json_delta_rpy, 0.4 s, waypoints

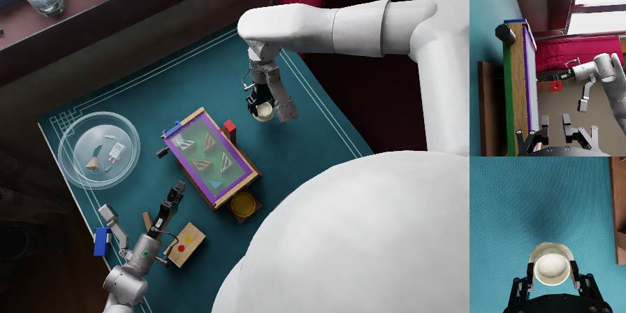R 403 -206 70, -21 1 -98, 2 100 1, 47. L 311 103 113, 53 -85 0, -1 0 100, 19. Camera 124 56 916, 22 -14 -97, -52 -86 0

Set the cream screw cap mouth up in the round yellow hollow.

{"right": {"position": {"x": -23.9, "y": 9.1, "z": 22.8}, "rotation": {"roll": -0.2, "pitch": 0.0, "yaw": 0.3}, "grip": 0.51}, "left": {"position": {"x": -1.6, "y": 23.1, "z": -4.5}, "rotation": {"roll": 7.5, "pitch": -0.8, "yaw": -3.0}, "grip": 0.60}}
